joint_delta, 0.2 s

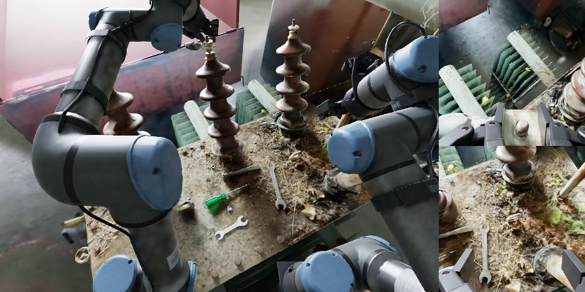R joints -73 -53 -112 -77 81 14, 370 -342 429, 49 -1 -87, 0 -100 1, 88. L joints -93 -104 -67 -63 74 1, 708 30 499, 55 -31 -78, -25 -95 20, 36. Camera -112 -13 903, 63 1 -78, -1 -100 -2

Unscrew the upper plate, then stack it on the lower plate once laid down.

L457486530481625381464
